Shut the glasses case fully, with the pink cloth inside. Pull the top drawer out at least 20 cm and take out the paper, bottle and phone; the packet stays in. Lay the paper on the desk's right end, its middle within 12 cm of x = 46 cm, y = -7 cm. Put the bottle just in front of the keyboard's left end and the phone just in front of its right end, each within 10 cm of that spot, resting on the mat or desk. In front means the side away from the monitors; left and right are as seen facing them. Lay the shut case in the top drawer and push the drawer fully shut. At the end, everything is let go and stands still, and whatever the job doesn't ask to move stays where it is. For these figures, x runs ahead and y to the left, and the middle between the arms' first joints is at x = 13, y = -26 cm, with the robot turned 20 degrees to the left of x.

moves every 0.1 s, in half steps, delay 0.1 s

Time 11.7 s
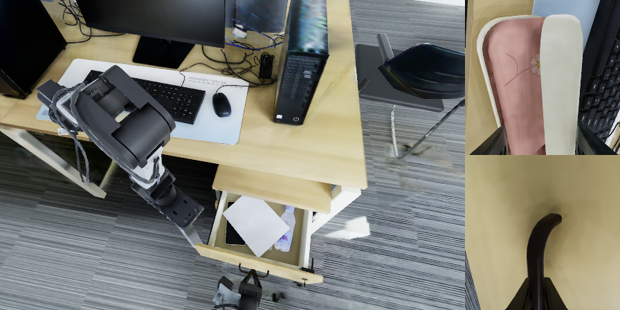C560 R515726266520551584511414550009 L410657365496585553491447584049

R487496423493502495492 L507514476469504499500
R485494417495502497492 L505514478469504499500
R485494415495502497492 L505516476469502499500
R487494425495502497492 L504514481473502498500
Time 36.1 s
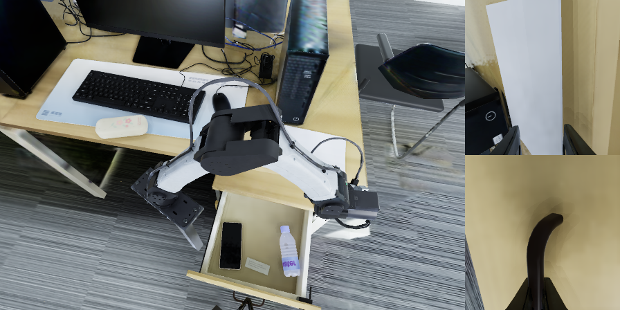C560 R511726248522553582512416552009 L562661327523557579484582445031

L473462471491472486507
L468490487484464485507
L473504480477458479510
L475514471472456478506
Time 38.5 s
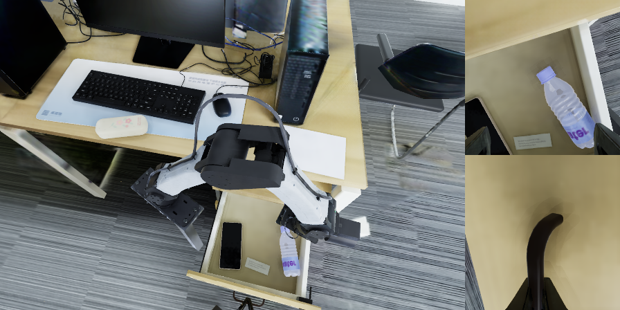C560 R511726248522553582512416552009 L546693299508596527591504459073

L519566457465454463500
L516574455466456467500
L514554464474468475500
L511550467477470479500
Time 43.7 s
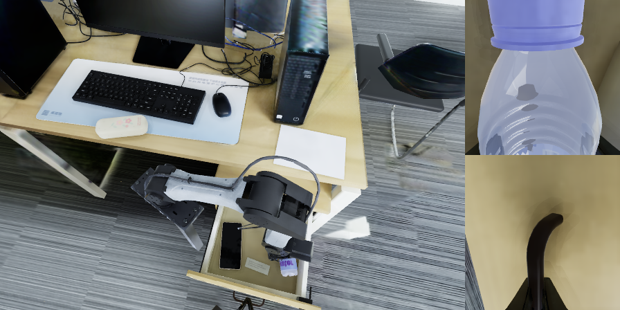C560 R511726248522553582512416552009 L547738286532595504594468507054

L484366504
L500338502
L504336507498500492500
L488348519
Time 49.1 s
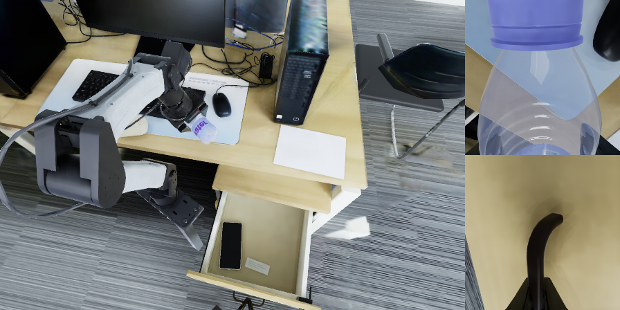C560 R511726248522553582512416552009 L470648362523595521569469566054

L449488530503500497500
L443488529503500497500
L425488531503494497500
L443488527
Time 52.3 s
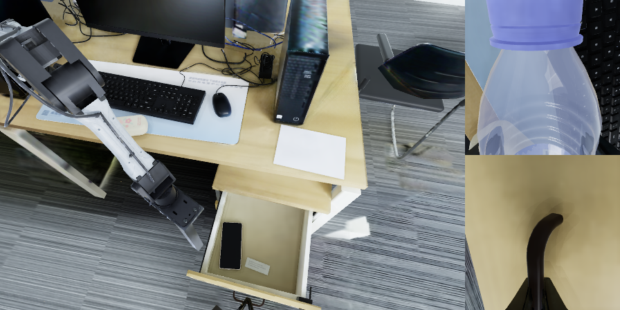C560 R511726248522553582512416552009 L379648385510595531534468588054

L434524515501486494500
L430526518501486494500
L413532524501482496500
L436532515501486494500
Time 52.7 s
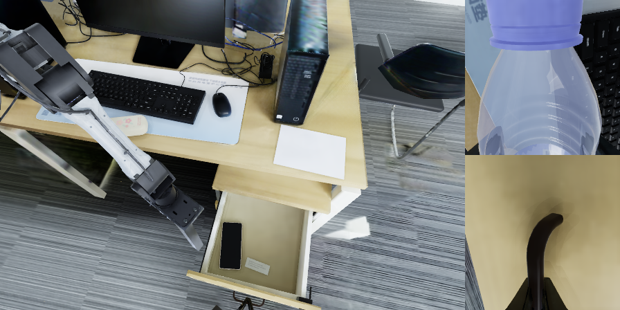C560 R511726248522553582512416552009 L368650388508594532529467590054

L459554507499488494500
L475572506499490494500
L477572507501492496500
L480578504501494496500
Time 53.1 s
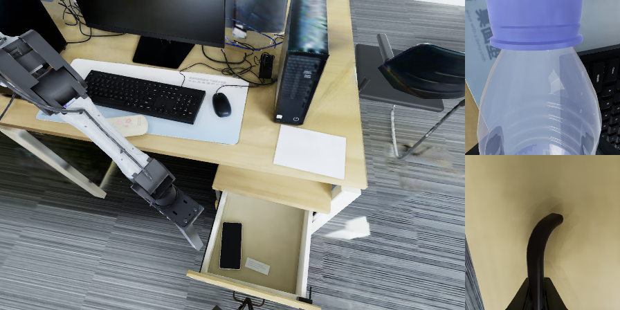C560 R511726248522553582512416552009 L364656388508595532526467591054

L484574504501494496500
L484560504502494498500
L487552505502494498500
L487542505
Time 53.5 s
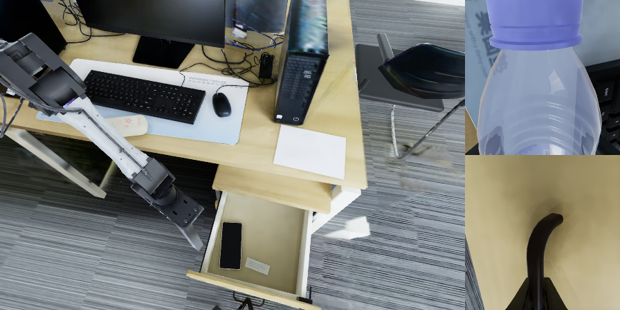C560 R511726248522553582512416552009 L363662388508595531525468591054

L488536503501496496500
L492532502501496496520
L494530501499496496520
L494528501499496496513
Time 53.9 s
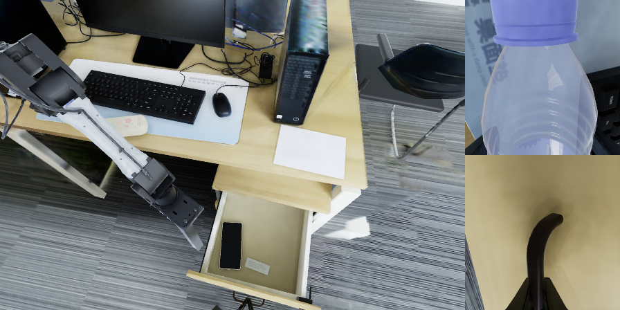C560 R511726248522553582512416552009 L362664389507594532525467591073

L494528499499496494500
L496526499499496494500
L496516499
L496460501
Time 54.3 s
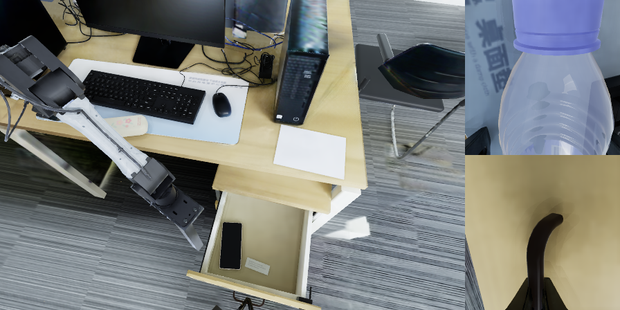C560 R511726248522553582512416552009 L362667388509594532523467592073

L498418500
L523402491496494501500
L550404478490490500500
L584432462484486500500
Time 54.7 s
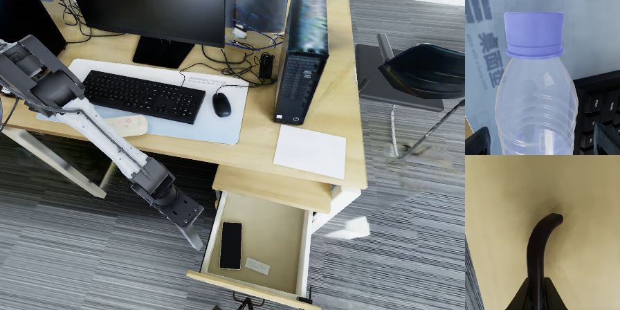C560 R511726248522553582512416552009 L362659388508595532520467592073

L595444456480484502500
L594458462479484507500
L585466466480484511505
L576472464480482513505
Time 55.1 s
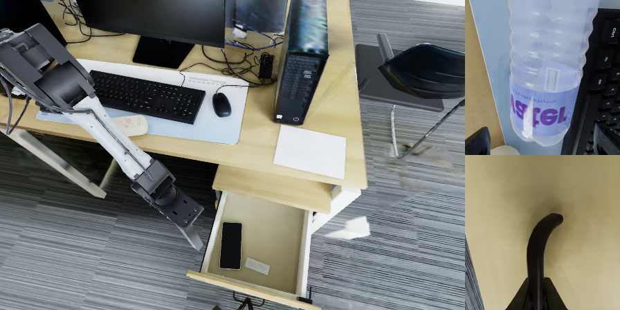C560 R511726248522553582512416552009 L378655382510597522513477596075

L573472461480480513500
L571470461482480512500
L572472463482480512500
L570474464482480512500
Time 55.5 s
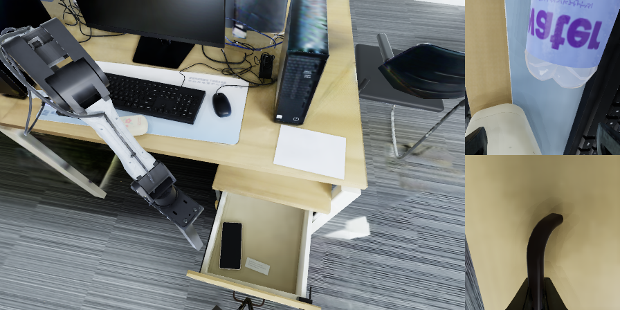C560 R511726248522553582512416552009 L392654377507599513505487599077

L549478470486484511500
L541478472488486511500
L535480472488488511500
L538480471488490509500
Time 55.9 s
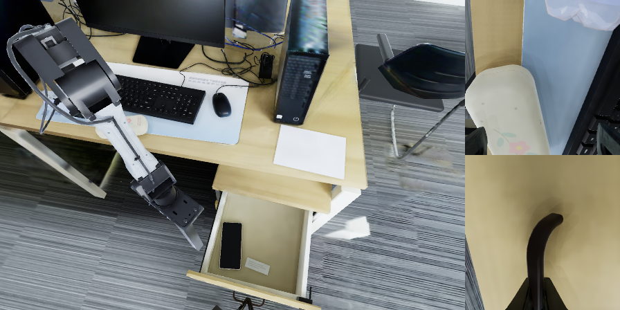C560 R511726248522553582512416552009 L399653374505600507499493600077

L535480474490492509500
L531480474490492509500
L527482473491494506500
L525482474491494506500
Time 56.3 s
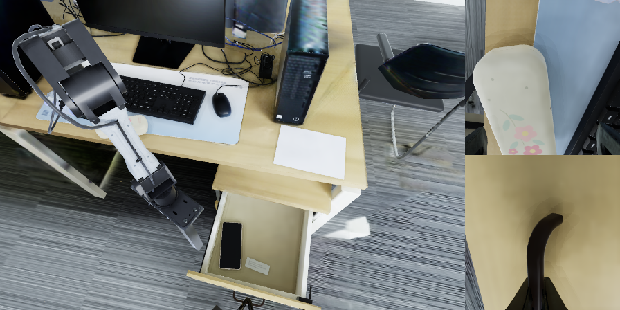C560 R511726248522553582512416552009 L404653373503600504495496600077

L523482476491496506500
L525482476491496506500
L523482476491498506500
L519482477493498506500
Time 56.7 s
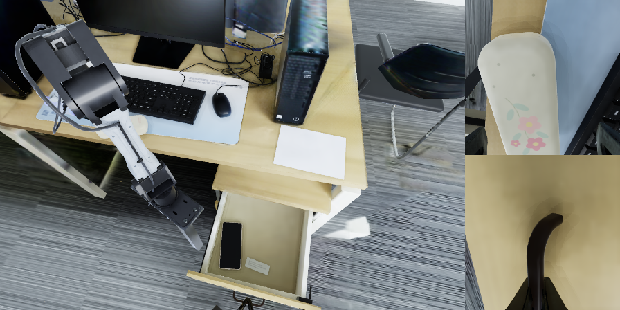C560 R511726248522553582512416552009 L406653372503600502493499600077

L512482479494500508500
L510482479495500507500
L508482482495502505500
L508482482495502505500
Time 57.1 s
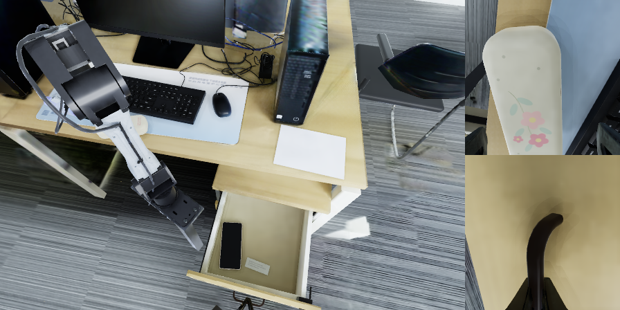C560 R511726248522553582512416552009 L407653371502600501491499600077

L507482484495502505500
L505484487497502505500
L504490489
L502498491
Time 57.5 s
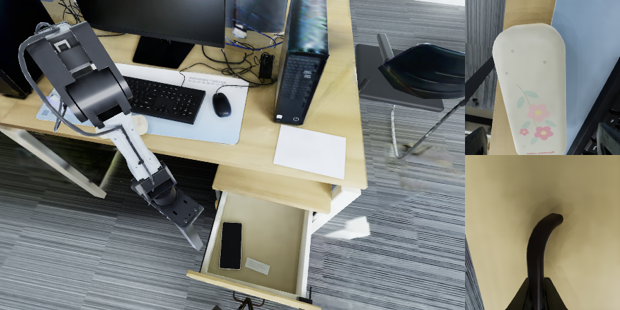C560 R511726248522553582512416552009 L408650370500600500492500600077

L501502496
hold
hold
hold
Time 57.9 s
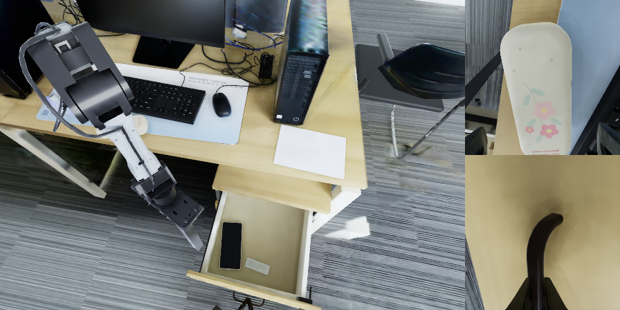C560 R511726248522553582512416552009 L408650369500600499492501600077

L511524502500494500500
L521548501500486500500
L517566504502488500500
L503566512505490503500
L488558519510492506500
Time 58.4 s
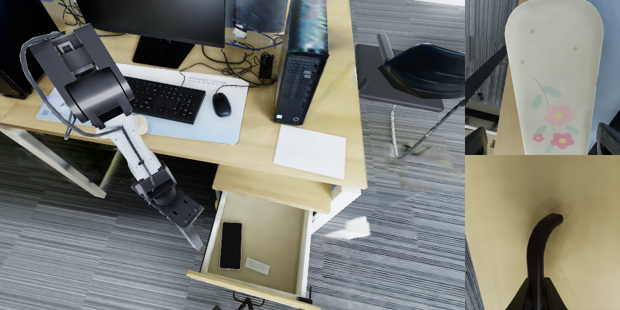C560 R511726248522553582512416552009 L412659366502600496489505599077

L486556522507494505500
L489552515505496503500
L494552508
L492536508
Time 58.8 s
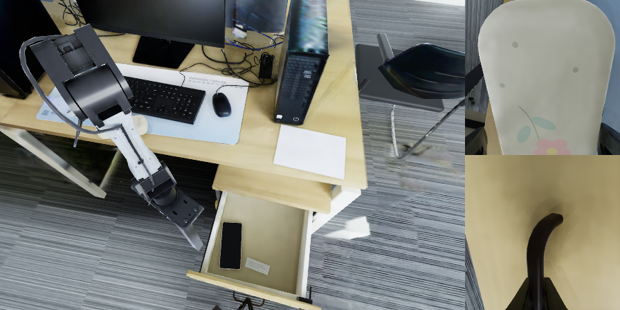C560 R511726248522553582512416552009 L412666367501600498487502599077

L489524513
L490518510502498502493
L493516506500498500493
L497514503500498500486
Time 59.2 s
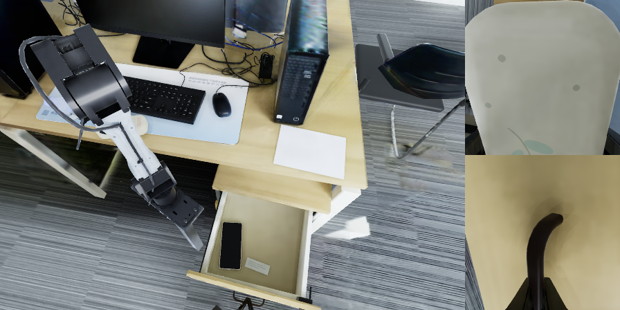C560 R511726248522553582512416552009 L411667369500600500487500599071

L497512503498498500486
L497512503498498500486
L498512500498498498486
L498512500498498498493
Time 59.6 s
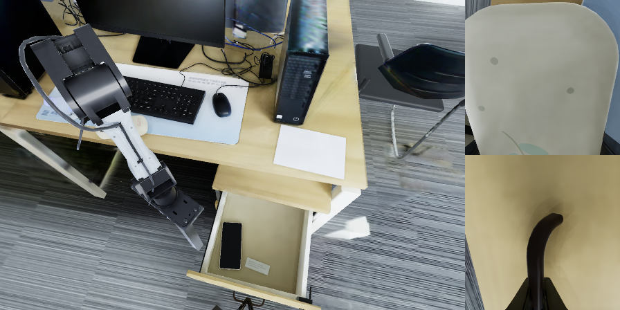C560 R511726248522553582512416552009 L411667369499600500487500599062

L498510500498498498493
L498480500498498498493
L498448500
L498418502
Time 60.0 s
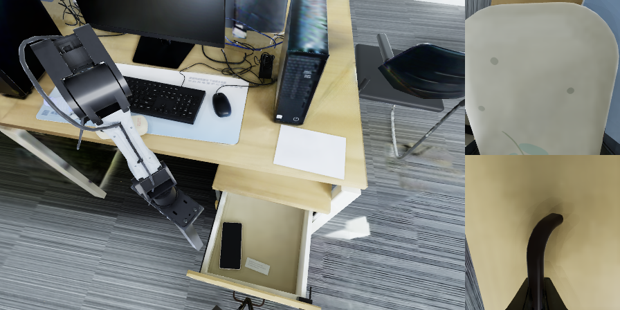C560 R511726248522553582512416552009 L411666368500600498487502599062

L497392505
L500412502
L505438493
L508464490
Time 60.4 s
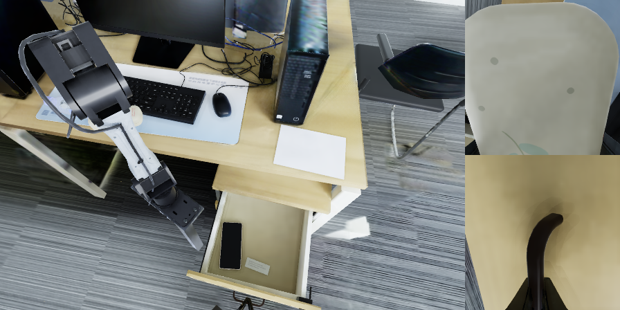C560 R511726248522553582512416552009 L410656370500600498486502599062

L505474493
L502474500
L498474502505502503490
L497476505507502505490
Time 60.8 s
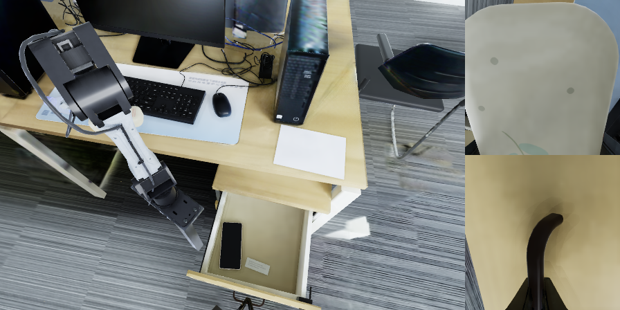C560 R511726248522553582512416552009 L411656368502600496486504599062

L495480507507502505490
L497488505
R504500501 L499496504
hold
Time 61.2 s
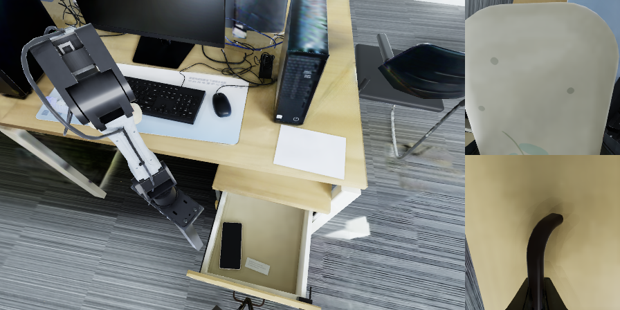C560 R511726248522553582512416552009 L411653369500600499486501599062

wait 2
L529504500500508500490
L559504499500514500490
L587506495500520498490
L575510489500516498490
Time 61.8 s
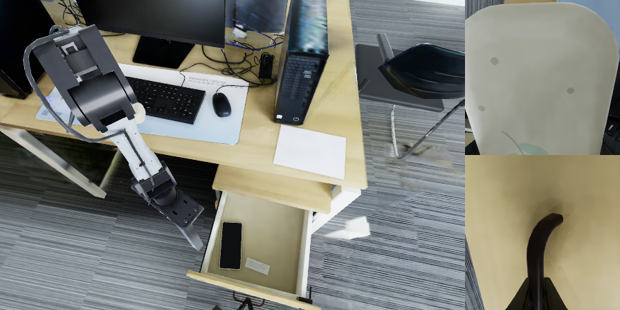C560 R511726248522553582512416552009 L418652370499600500495500600062

L571514488498512498490
L575516487498512498490
L587516486498514498490
L572514490498512498490
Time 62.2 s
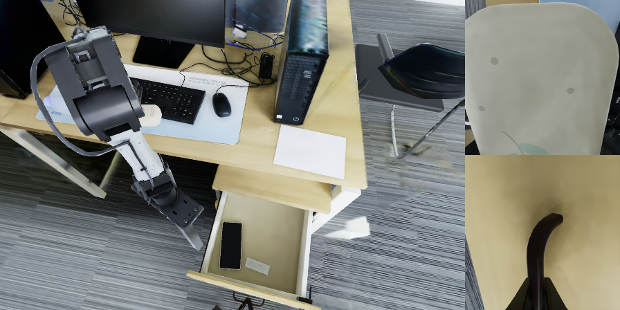C560 R511726248522553582512416552009 L430652369499600500506500600062

L570512490498510498490
L573514487498510498490
L586514482496512499490
L570512484498508498490
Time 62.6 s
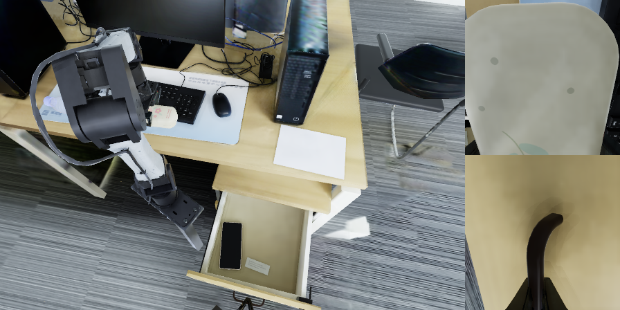C560 R511726248522553582512416552009 L442652368499600501518500598062

L566512485496508499490
L570514482496508499490
L584516481494512499490
L569514480494508499490
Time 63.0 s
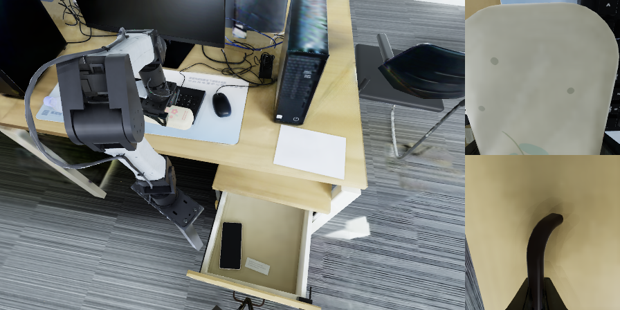C560 R511726248522553582512416552009 L455652368499600501529499596062

L564514475494506499490
L565514471494506499490
L578514466494512499490
L561514470494508499490
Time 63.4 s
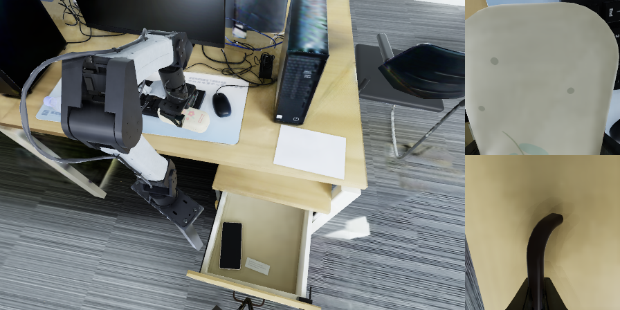C560 R511726248522553582512416552009 L467652366499600502538499592062

L557514462494506501490
L558514458494508501490
L570514449494512501490
L553514455494508501490
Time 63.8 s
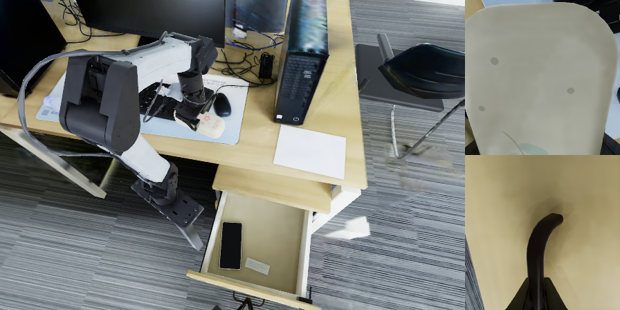C560 R511726248522553582512416552009 L478652362499600502548499588062

L547514452494508501490
L549514446494510501490
L557514436494516501490
L541514448495510503490
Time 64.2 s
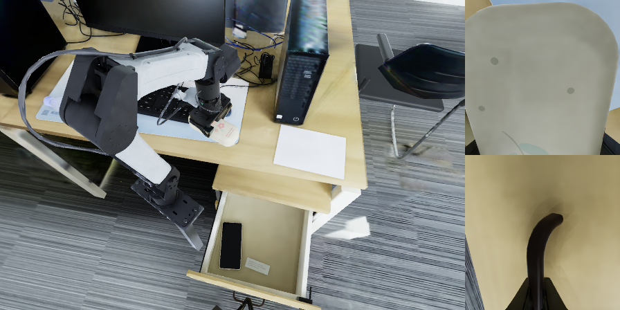C560 R511726248522553582512416552009 L489652355500600502558499581062

L535514445495510503490
L535514439495514503490
L542514425495522503490
L527514440495514503490
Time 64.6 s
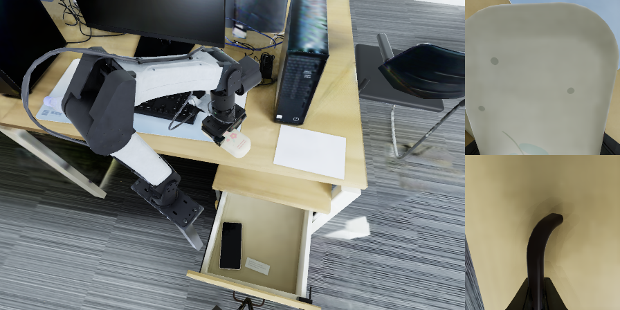C560 R511726248522553582512416552009 L496652348500600502566499575062

L520516442497514503490
L520518436497518503490
L524518427497524505490
L525522420497530503490
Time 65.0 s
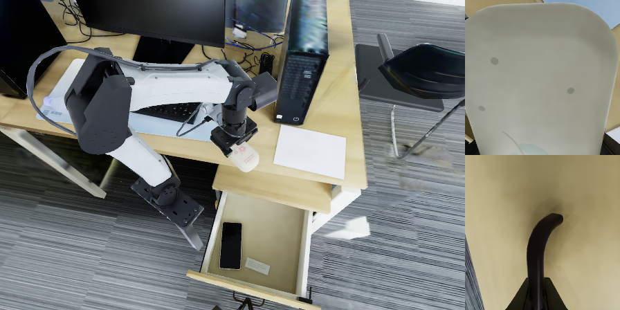C560 R511726248522553582512416552009 L502652337500600501578499562062

L521526419497530503490
L512526434497524505490
L511530432497526505490
L511534430497528505490
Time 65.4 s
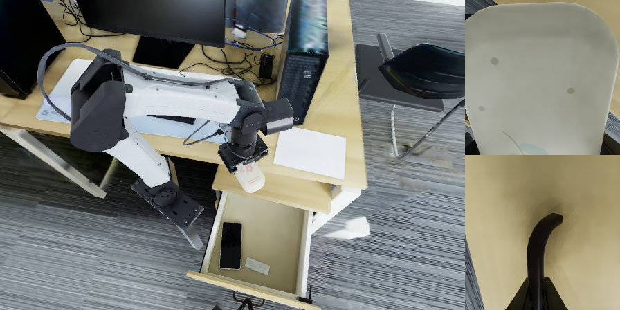C560 R511726248522553582512416552009 L507653325501600501589499546062

L505534439497524505490
L513544440497522507490
L521552440497520507490
L519552448499516506490
